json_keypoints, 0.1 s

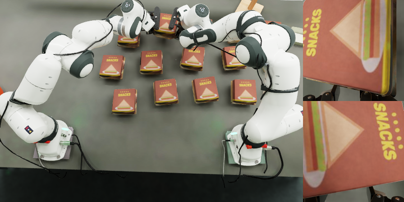R 651 -157 78, 33 24 -91, 93 -26 27, 64. L 678 -13 86, 33 -38 -86, -93 3 -37, 34. Camera -222 -20 1242, 33 1 -94, 3 -100 0
{"right": {"points": [611.1, -186.3, 187.7, 612.5, -146.2, 67.1, 690.1, -168.0, 89.8]}, "left": {"points": [639.2, 33.0, 189.4, 653.2, -12.0, 75.8, 703.4, -13.8, 95.5]}}

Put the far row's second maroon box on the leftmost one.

{"right": {"points": [610.4, -179.7, 185.7, 611.6, -137.5, 65.8, 689.4, -159.2, 88.2]}, "left": {"points": [631.9, 25.9, 187.8, 645.0, -18.3, 73.8, 695.4, -19.5, 92.8]}}
